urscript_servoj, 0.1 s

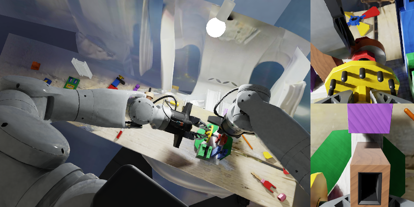R joints -29 -68 -8 -80 136 40 -59, 369 -45 114, -1 0 -100, 31 -95 0, 12. L joints 74 -47 -23 -83 -11 -12 -12, 340 10 101, 37 -79 -48, -92 -28 -26, 13. Camera 78 26 972, 27 19 -94, 59 -81 0
servoj([-0.4981, -1.1849, -0.1429, -1.3888, 2.3658, 0.7024, -1.0359]) # right
rq_move(218) # right
servoj([1.2929, -0.8185, -0.4095, -1.4517, -0.1958, -0.2126, -0.2177]) # left
rq_move(214) # left

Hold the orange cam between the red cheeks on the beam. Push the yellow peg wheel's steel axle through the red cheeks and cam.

servoj([-0.4981, -1.1852, -0.1429, -1.3887, 2.3649, 0.7018, -1.0359]) # right
rq_move(255) # right
servoj([1.2876, -0.8372, -0.4063, -1.4471, -0.1936, -0.2002, -0.2168]) # left
rq_move(255) # left
